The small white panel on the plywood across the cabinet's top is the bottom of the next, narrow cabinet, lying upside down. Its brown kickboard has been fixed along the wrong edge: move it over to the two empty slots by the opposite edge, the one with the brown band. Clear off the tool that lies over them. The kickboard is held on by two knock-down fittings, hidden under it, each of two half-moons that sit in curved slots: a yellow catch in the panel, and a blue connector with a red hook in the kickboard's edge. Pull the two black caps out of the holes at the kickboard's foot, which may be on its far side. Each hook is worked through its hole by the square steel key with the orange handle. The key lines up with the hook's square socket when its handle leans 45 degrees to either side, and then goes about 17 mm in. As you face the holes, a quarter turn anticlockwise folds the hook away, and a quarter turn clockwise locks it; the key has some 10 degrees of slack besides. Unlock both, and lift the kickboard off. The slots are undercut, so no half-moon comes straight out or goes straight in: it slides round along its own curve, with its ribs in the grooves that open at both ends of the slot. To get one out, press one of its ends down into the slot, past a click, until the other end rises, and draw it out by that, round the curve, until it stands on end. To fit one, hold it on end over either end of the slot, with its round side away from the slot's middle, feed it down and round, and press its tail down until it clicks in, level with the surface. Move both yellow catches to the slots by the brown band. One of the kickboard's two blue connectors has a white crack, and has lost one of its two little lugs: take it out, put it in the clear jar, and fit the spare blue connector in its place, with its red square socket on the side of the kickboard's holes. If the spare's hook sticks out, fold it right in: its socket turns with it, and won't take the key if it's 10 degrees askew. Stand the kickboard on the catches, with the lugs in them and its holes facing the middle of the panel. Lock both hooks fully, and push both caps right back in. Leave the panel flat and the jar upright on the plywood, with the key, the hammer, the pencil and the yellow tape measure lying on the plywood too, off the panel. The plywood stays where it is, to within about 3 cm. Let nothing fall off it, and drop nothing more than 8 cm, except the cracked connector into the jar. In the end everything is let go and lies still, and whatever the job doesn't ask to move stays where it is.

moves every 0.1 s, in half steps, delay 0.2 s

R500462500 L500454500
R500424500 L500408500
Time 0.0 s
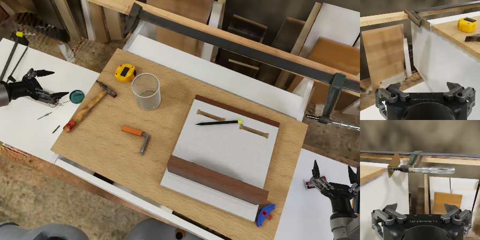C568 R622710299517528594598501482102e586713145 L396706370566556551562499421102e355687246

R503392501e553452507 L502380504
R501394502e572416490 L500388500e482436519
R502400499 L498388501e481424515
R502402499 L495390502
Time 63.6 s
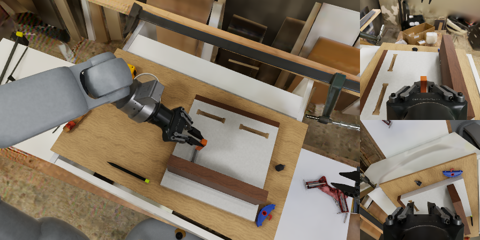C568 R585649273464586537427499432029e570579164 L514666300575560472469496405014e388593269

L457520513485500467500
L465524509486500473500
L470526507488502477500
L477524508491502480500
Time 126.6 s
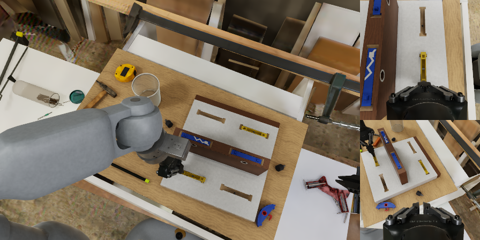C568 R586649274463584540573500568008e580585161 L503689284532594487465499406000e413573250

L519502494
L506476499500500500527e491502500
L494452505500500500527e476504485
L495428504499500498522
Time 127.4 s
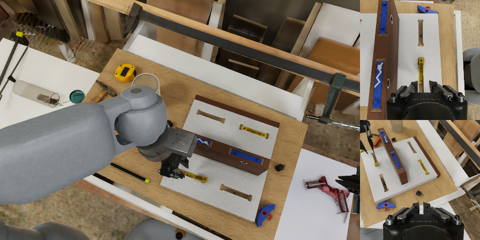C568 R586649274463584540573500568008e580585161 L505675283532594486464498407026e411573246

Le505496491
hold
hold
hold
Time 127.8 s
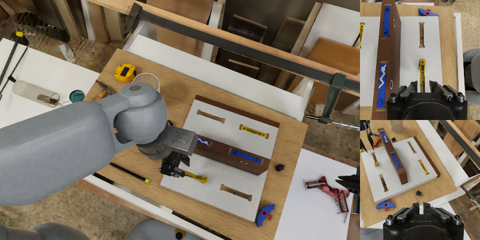C568 R586649274463584540573500568008e580585161 L505675283532594486464498407027e413572245

L521510493502500504500
L538518487502500505500
L534518487
L523518492502500504500
L521520493
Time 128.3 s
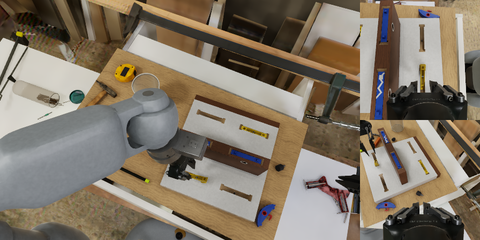C568 R586649274463584540573500568008e580585161 L510678281529595487464498407027e417571246

L519522494
L515518495
L508512494
L505512496
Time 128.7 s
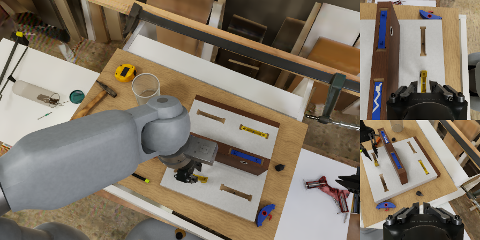C568 R586649274463584540573500568008e580585161 L513681280529595487465498406027e422570247

L505514498e499504518
L505516496e500504520
L505516496
L503514497
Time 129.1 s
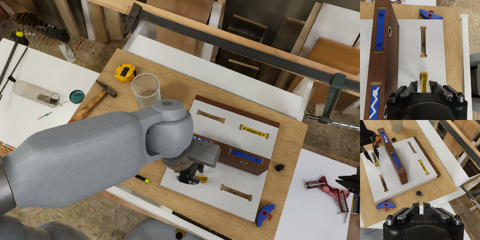C568 R586649274463584540573500568008e580585161 L514683280529595487465498406027e423570249

L501508497501500502473
L501504497501500502473
L502502499500500500482
L502500499500500500489
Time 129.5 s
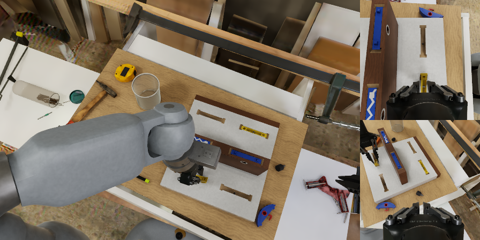C568 R586649274463584540573500568008e580585161 L514685280528595487465498406012e423571250

L502500499500500500489
L502500499500500500489
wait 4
L504494498495500485490
L507490497489500470490
L507486497484500465490
L505486498484500465490
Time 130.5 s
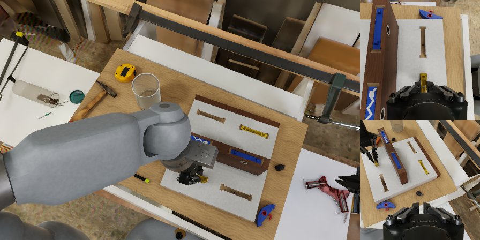C568 R586649274463584540573500568008e580585161 L515684279537592484465498407012e417573253

L505486498486498465490
L505484498486498465490
L503484497486500465490
L503484497486500465490
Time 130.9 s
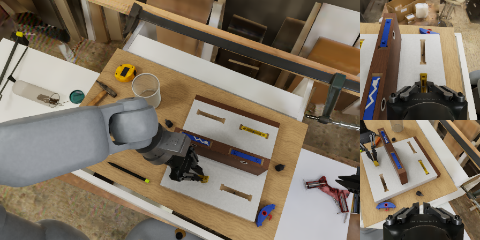C568 R586649274463584540573500568008e580585161 L516681279558578476464498407012e401580260

L502484499486500465490
L500484500484500465490
L498484501484498465490
L498484501485498463490
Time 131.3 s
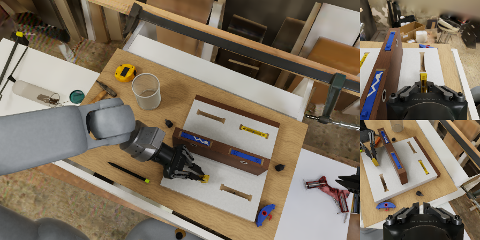C568 R586649274463584540573500568008e580585161 L517678279575558469463498407012e387592267

L504478498488500468490
L507474497489500474490
L507452501494500487490
L504436509
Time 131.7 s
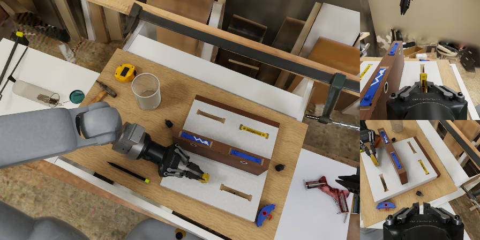C568 R586649274463584540573500568008e580585161 L518674279586537465463498407012e378601271

L508410523500500500490
L510400533498500501490
L515398548496500502490
L517402558496500502490
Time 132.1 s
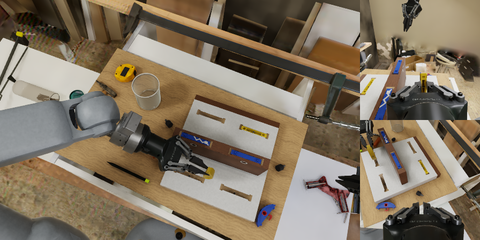C568 R586649274463584540573500568008e580585161 L519658281586535464463494407012e379600269

L519430566495498502490
L520454570495498502490
L520470570493498503490
L524482573493498503490
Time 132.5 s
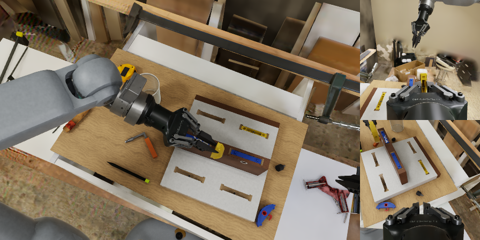C568 R586649274463584540573500568008e580585161 L523643292586535462463489408012e386595271

L525496574491500504490
L523504575491500504490
L513500549
L512514545496498502490
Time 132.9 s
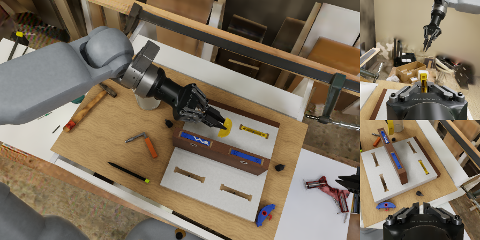C568 R586649274463584540573500568008e580585161 L528641306585534459463483409012e396593279

L516530550493500503490
L520542564492498506490
L517548552495498502490
L512558541496500502490
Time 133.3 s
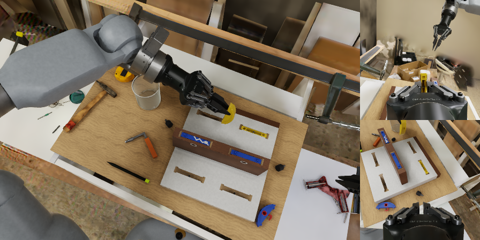C568 R586649274463584540573500568008e580585161 L532646316584534459465478409012e403595287

L507570534495500502490
L506564528
L505556520
L502546514499500503490
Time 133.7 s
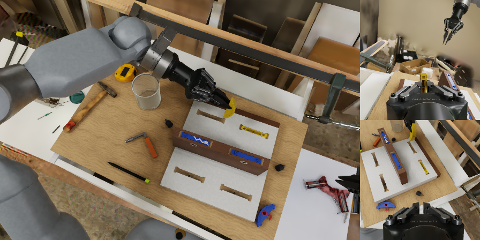C568 R586649274463584540573500568008e580585161 L534658322584533458465475410012e410599294

L500536511
L500530509
L500526504
L499522503
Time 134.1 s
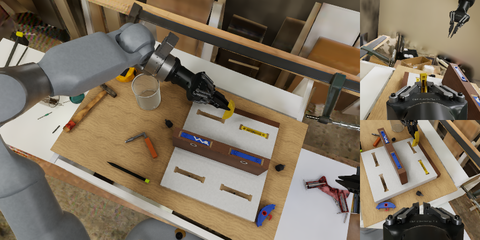C568 R586649274463584540573500568008e580585161 L535665325584534458465474410012e412602298

L498518501
L496520502
L496520502
L496520502
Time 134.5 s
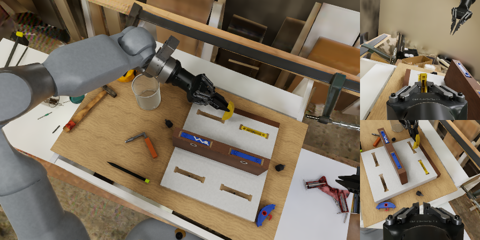C568 R586649274463584540573500568008e580585161 L535669325584534458465474410012e413604299

L496516502
L496510502
L496506502e495508504
L496504502e495508504
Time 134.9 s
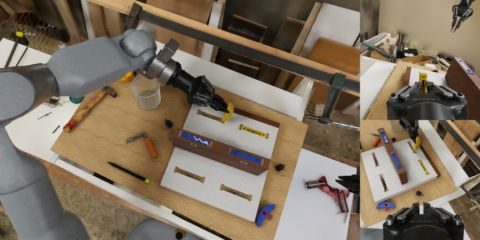C568 R586649274463584540573500568008e580585161 L535671325584534458465474410012e413605300

hold
hold
hold
hold
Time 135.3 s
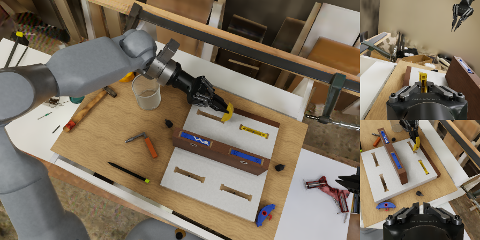C568 R586649274463584540573500568008e580585161 L535672325584534458465474410012e413605300

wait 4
L501508497501500502505
L503516497
L504516498
L504512500
L503508503503500501500
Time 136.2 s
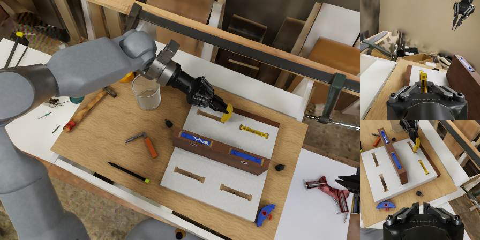C568 R586649274463584540573500568008e580585161 L535673325584535458465474410012e413605300

L502504505
L502504499510500498500
L499504494517502494500
L497504493520500491500
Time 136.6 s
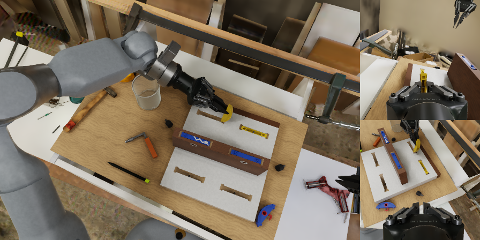C568 R586649274463584540573500568008e580585161 L536674325584536459465477409012e413605300

L496504491520498491500
L494508492518498492500
L493510490516500493500
L493510494511500495500
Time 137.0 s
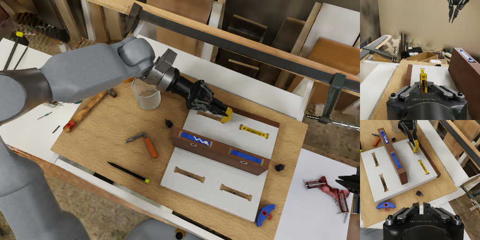C568 R586649274463584540573500568008e580585161 L535674324586536464464493407012e409604298

L498504496
hold
hold
hold
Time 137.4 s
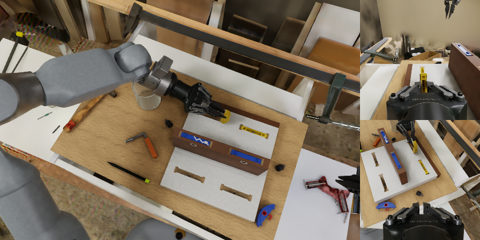C568 R586649274463584540573500568008e580585161 L534675323587536466464499407012e408603296

L499508498505500515500
L496514500511500530500
L497514499516502537500
L498516501515500537500
L498514501514500535500
